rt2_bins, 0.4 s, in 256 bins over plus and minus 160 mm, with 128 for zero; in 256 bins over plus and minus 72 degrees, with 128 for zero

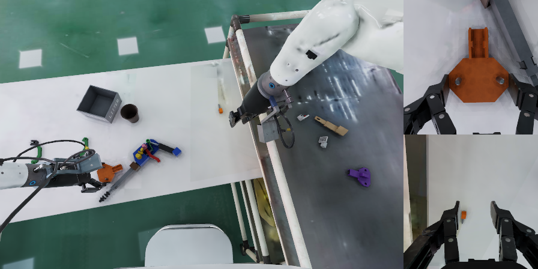R 391 -163 182, 2 10 -99, -31 95 9, 41. L 242 333 14, 13 -32 -94, -92 -39 0, 76. Camera 138 0 809, 32 -6 -95, -2 -100 5

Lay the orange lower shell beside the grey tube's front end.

0 128 128 128 128 128 128 145 128 129 124 128 128 128 162
